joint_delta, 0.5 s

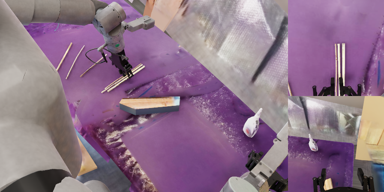R joints -13 7 -2 -106 5 38 7, 457 -223 211, 80 12 -59, 14 -99 -2, 70. L joints -33 38 53 -52 -83 50 22, 440 352 24, 15 1 -99, 12 -99 1, 10. Camera 10 -340 940, 37 49 -79, 80 -60 0

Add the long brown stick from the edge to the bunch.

L589616441366419493556512
